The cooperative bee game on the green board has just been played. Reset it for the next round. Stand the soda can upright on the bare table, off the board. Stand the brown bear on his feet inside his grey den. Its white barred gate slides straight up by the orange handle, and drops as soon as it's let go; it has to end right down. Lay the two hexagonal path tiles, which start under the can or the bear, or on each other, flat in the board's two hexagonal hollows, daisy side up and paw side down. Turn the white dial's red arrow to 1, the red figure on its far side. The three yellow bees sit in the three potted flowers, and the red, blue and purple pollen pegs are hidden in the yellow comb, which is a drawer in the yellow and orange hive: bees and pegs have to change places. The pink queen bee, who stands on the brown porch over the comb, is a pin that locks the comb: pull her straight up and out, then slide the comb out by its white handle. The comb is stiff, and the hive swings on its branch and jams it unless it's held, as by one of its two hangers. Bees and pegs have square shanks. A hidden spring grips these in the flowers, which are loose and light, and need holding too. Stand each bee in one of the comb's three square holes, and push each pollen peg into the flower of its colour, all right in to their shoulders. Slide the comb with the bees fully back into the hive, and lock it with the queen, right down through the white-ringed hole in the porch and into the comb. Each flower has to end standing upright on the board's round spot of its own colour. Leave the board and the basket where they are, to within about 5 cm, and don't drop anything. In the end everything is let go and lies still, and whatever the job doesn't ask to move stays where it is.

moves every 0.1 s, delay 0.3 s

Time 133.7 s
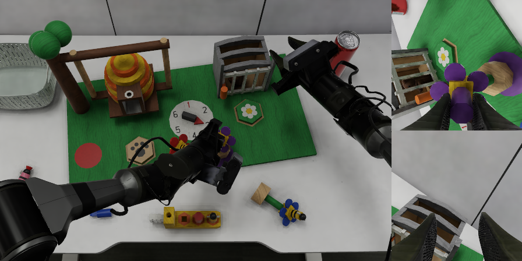C565 R543664373456528585581473551037 L512694333542569558465572440017

L499504496
L499503496
L499502496
L499500496
L499498496
L499498496
L499497497
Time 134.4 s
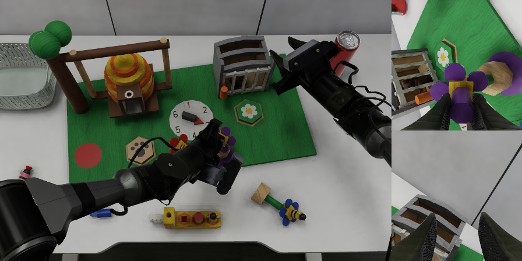C565 R543664373456528585581473551037 L512694332542570558465572440017

L499498497
L500498498
L500499499
hold
L500501498
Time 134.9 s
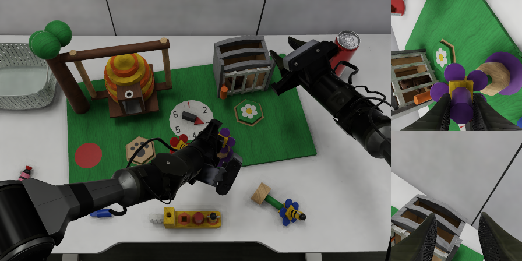C565 R543664373456528585581472551037 L511694332542571557464571439017

L499502499
L499502499
L499503499
L498503499
L498502499
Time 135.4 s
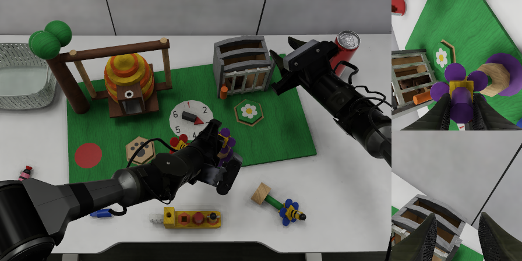C565 R543664373456528585581473551037 L512694332543570557465571439017

L498502499
L498503499
L498502499
L498502499
L498502499
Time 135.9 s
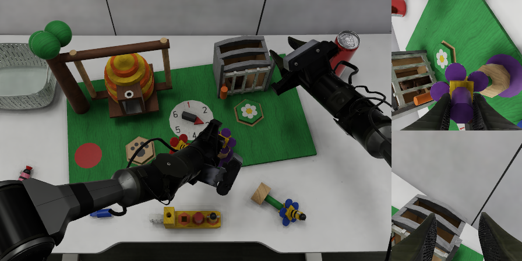C565 R543664373456528585581473551037 L512694332543570557466571439017

L498502499
R503508496499500499500 L498502500
R506516492497499497500 L498502502500499501490
R507535482494496495500 L498502504500498501490
R507551474491493494500 L498502506501497502490
R499562464490489495529 L498501507501497502490
R491565459490486496529 L497501507501497502490
